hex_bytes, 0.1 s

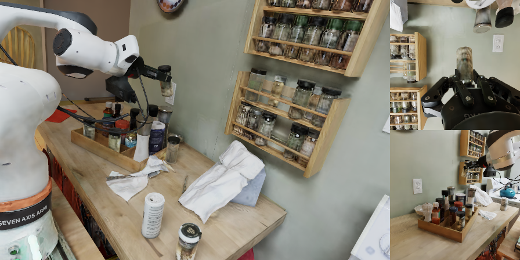R -78 173 864, 70 26 67, -69 1 72, 41. Camera 520, 7 37 92, 98 -18 0

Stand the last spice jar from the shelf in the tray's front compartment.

83785C7D87DC81A7EFFD9
